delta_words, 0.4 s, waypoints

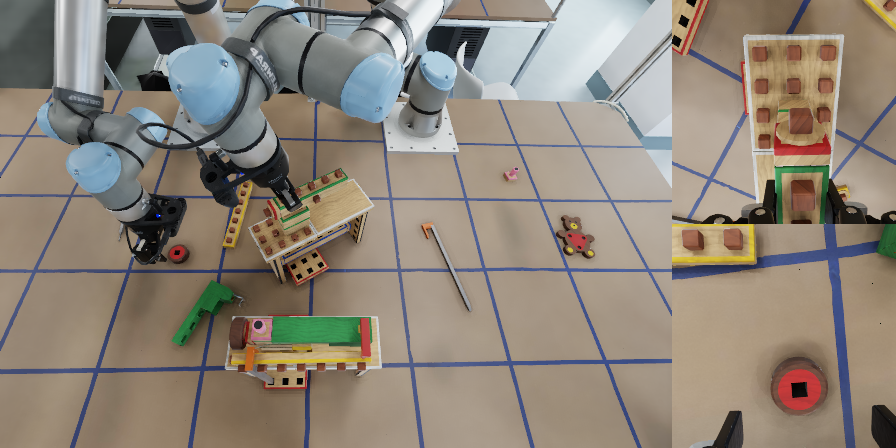R -393 736 353, 0 100 0, -7 0 -100, 86. L -67 525 358, 23 96 14, -52 0 85, 32. Camera 809, 4 87 50, 100 -4 0

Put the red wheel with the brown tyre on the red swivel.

R right 0 open 1 L right 1 down 3 away 1 tipaway 0 close 32
